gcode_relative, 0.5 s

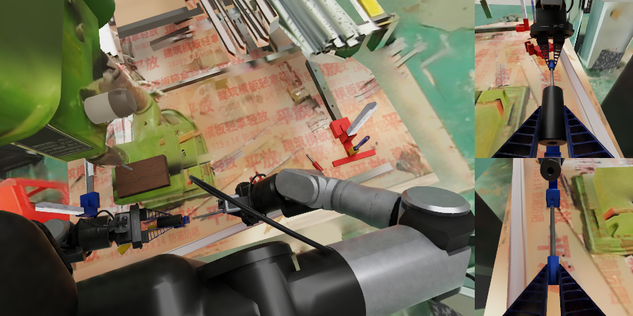R 179 -159 53, 7 76 -65, 100 -10 -1, 16. L 197 12 104, -12 -93 -35, -99 12 1, 32. Camera 74 -247 843, 31 1 -95, -31 -94 -11

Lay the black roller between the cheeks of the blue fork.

T1 G91 G1 X0.0 Y0.0 Z0.0 A0.0 B0.0 C0.0 S0.0
T2 G91 G1 X0.8 Y-0.9 Z-2.2 A-0.7 B-0.1 C0.2 S0.0
